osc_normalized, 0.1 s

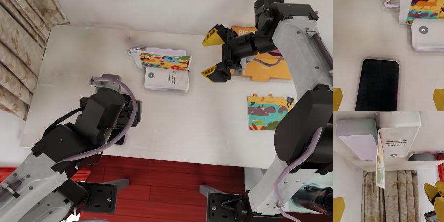R 408 -96 145, -1 77 -64, -100 2 4, 90. L 266 147 122, 66 0 -75, 0 -100 0, 93. Camera 97 -7 698, 26 2 -97, 8 -100 0

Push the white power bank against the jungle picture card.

[0.000, 0.000, -0.002, 0.000, 0.000, 0.000, -0.93, 0.000, 0.000, 0.000, 0.000, 0.000, 0.000, -1.00]
